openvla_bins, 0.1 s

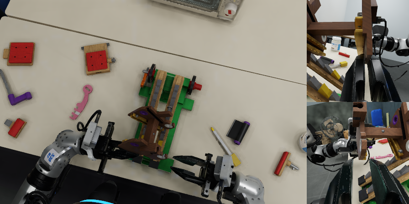R 51 136 644, -94 -33 -4, 28 -85 45, 19. L -42 115 660, 95 11 -30, -24 85 -46, 4. Camera 808, 0 -26 -97

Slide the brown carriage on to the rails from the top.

125 125 132 135 140 124 62 124 125 131 138 119 128 0
